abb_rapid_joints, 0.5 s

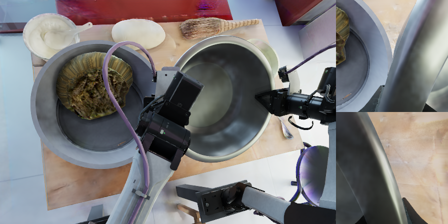R joints -30 82 82 -73 -31 -25, 298 -302 262, 48 31 -82, 8 -95 -31, 18. L joints -37 90 92 -59 0 -28, 317 -7 273, 43 -33 -84, -21 -94 26, 18. Camera 177 174 860, 18 -29 -94, -20 -95 25
T_ROB_R: MoveAbsJ [-29.9,81.9,82.4,-72.6,-30.5,-24.9], vmax, fine, tool0;
T_ROB_R: g_MoveTo 18.4;
T_ROB_L: MoveAbsJ [-37.0,90.4,91.9,-58.9,0.0,-28.0], vmax, fine, tool0;
T_ROB_L: g_MoveTo 17.7;

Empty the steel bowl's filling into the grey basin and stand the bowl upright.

T_ROB_R: MoveAbsJ [-42.4,82.9,79.8,-80.1,-28.6,-30.3], vmax, fine, tool0;
T_ROB_R: g_MoveTo 0.0;
T_ROB_L: MoveAbsJ [-40.1,103.0,100.5,-61.4,8.4,-24.2], vmax, fine, tool0;
T_ROB_L: g_MoveTo 0.0;
